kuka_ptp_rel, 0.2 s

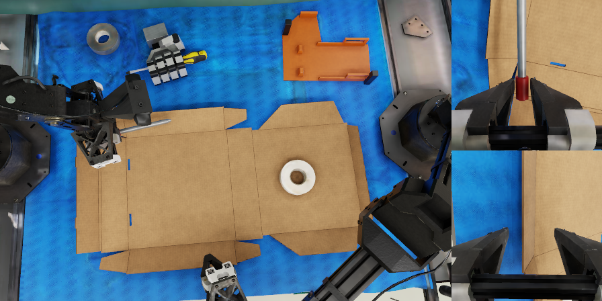R joints 42 55 -43 -42 91 37, -258 26 55, 61 33 -72, 76 4 65, 50. L joints 3 -15 46 3 54 -13, 22 207 87, 5 -10 -99, -97 -23 -3, 13. Camera -170 -7 771, 20 -1 -98, -6 -100 0

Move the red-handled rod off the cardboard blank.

R: PTP_REL {A1 -0.01, A2 -0.12, A3 0.12, A4 0.16, A5 -0.18, A6 0.20}
R: GRIP(49.7)
L: PTP_REL {A1 4.93, A2 -1.77, A3 1.56, A4 -1.63, A5 0.15, A6 7.35}
L: GRIP(0.0)
